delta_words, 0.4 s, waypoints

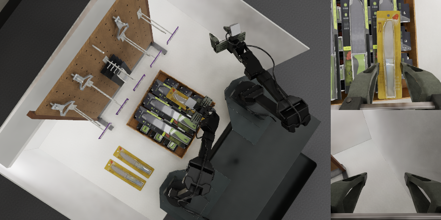R 249 1164 421, -41 56 72, 89 9 44, 69. L 145 1315 82, -33 90 28, 54 -6 84, 42. Camera 1436, 0 100 5, 100 0 0

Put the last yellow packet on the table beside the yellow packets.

R tipaway 0 L right 4 down 35 away 2 tipaway 1 tipright 1 open 1
